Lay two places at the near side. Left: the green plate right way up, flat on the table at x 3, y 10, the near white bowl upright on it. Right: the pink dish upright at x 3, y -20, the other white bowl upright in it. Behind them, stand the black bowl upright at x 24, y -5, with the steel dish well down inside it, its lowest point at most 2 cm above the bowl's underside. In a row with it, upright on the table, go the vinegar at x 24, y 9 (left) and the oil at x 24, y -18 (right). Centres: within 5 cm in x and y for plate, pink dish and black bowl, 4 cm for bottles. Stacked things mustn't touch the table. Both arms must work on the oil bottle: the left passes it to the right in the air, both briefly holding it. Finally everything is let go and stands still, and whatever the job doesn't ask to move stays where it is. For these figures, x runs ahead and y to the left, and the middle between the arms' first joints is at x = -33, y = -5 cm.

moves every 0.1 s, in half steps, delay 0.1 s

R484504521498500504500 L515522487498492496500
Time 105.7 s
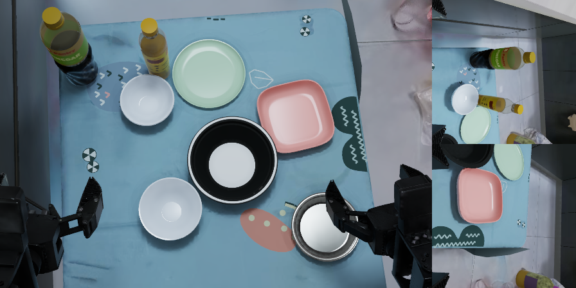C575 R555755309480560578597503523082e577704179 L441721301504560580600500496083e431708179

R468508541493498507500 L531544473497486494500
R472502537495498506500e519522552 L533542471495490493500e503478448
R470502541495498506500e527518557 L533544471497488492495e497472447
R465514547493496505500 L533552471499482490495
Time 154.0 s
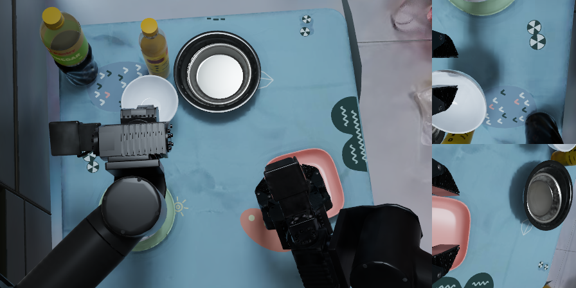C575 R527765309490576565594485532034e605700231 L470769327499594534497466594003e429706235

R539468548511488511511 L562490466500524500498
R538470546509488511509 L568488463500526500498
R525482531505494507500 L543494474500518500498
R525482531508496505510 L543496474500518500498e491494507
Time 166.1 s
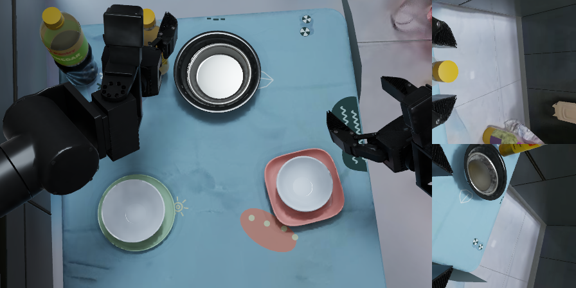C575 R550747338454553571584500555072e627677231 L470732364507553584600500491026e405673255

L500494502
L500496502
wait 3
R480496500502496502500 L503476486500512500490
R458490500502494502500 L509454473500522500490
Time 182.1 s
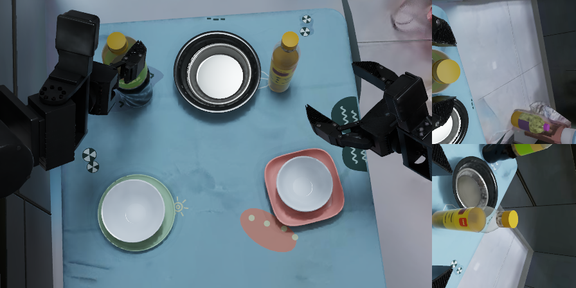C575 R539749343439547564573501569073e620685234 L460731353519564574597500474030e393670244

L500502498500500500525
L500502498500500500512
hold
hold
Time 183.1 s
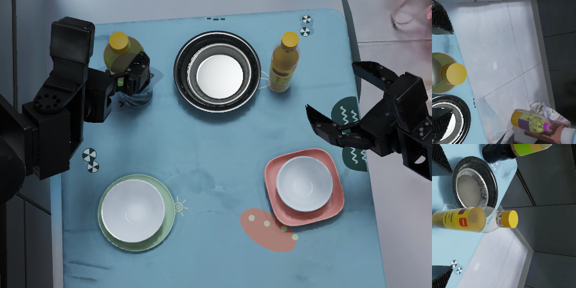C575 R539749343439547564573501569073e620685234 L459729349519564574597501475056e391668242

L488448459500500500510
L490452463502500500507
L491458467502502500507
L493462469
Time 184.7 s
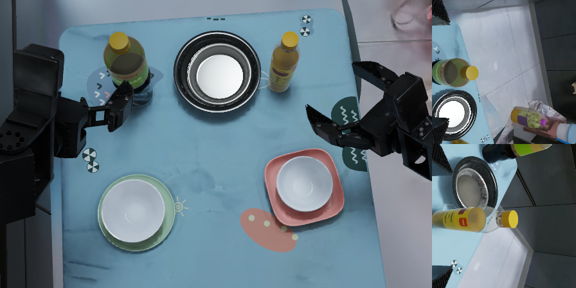C575 R539749343439547564573501569073e620685234 L455711333519564574597501474073e381658230

hold
hold
hold
hold
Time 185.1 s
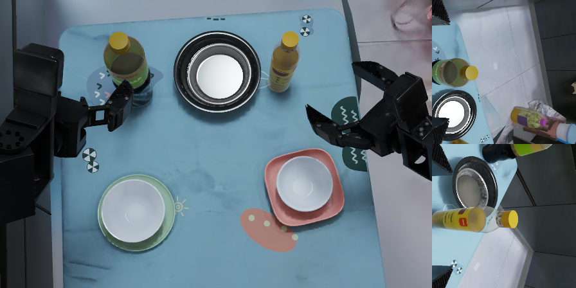C575 R539749343439547564573501569073e620685234 L455711333519564574597501474073e381658230

hold
hold
hold
hold
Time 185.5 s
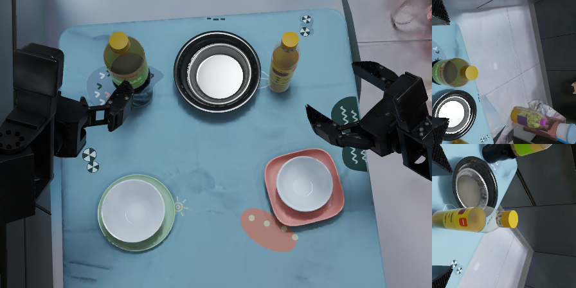C575 R539749343439547564573501569073e620685234 L455711333519564574597501474073e381658230

done
